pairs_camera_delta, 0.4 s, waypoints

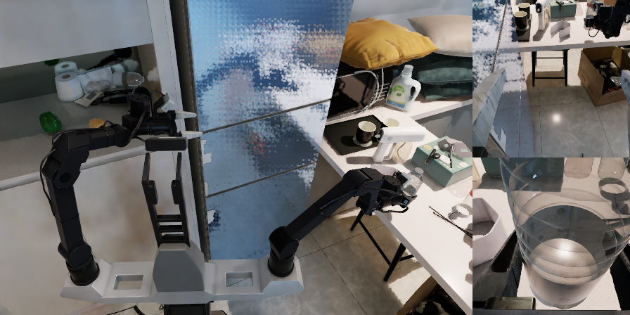R 678 133 1330, 85 -16 50, 49 60 -63, 62. L -137 -107 1091, 95 -7 32, 28 65 -70, 101. Camera 1118, 0 -74 -68

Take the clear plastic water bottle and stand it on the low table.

R: position x=+16 y=+36 z=+29 rotation rx=-0.5 ry=+0.7 rz=+1.4 grip=-41 | L: position x=+0 y=+0 z=+0 rotation rx=+0.1 ry=+0.0 rz=-0.1 grip=+1
